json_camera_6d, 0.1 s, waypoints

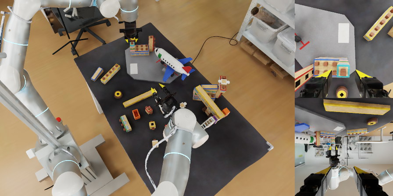R 48 -57 1263, -56 -72 41, -83 49 -28, 45. L -101 -376 1499, 0 50 87, -100 6 -4, 45. Camera 1260, 0 -50 -87
{"right": {"position": [0.048, -0.057, 1.263], "rotation": [-0.005, 0.499, 0.867, -0.826, 0.487, -0.285], "gripper": 0.045}, "left": {"position": [-0.101, -0.376, 1.499], "rotation": [0.072, 0.866, -0.495, -0.997, 0.063, -0.036], "gripper": 0.045}}

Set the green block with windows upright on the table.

{"right": {"position": [0.044, -0.053, 1.265], "rotation": [0.085, 0.489, 0.868, -0.823, 0.526, -0.216], "gripper": 0.057}, "left": {"position": [-0.101, -0.376, 1.499], "rotation": [0.070, 0.865, -0.496, -0.998, 0.059, -0.037], "gripper": 0.047}}
